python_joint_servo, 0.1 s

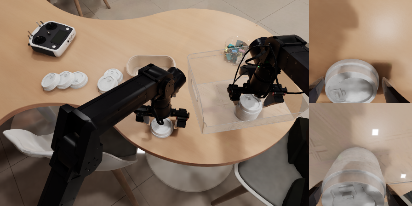R joints 4 123 107 -72 -1 7, 427 -279 57, -1 0 -100, -7 -100 0, 87. L joints -40 135 118 -69 -1 -28, 379 11 14, 3 -1 -100, -17 -99 1, 87. Camera 2 2 699, 56 4 -83, 1 -100 -5
right.servo_j([0.066, 2.144, 1.870, -1.248, -0.013, 0.117])
right.gripper.move(0.087)
left.servo_j([-0.696, 2.363, 2.066, -1.196, -0.020, -0.488])
left.gripper.move(0.087)

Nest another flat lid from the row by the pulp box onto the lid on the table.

right.servo_j([0.067, 2.126, 1.954, -1.341, -0.010, 0.117])
right.gripper.move(0.088)
left.servo_j([-0.683, 2.338, 2.122, -1.266, -0.025, -0.476])
left.gripper.move(0.088)
